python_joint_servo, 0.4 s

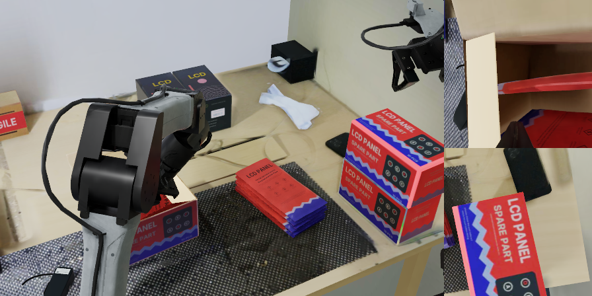R joints -13 77 97 -83 -5 -10, 277 -359 309, 46 -2 -89, -3 -100 1, 98. L joints -35 120 97 -81 -35 -46, 345 189 112, 18 58 -79, 17 -81 -56, 0. Camera -398 276 779, 76 -28 -59, -35 -94 0
right.servo_j([-0.231, 1.345, 1.699, -1.448, -0.088, -0.178])
right.gripper.move(0.098)
left.servo_j([-0.609, 2.094, 1.701, -1.410, -0.616, -0.798])
left.gripper.move(0.000)

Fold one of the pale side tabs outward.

left.servo_j([-0.432, 1.764, 1.467, -1.221, -0.427, -0.573])
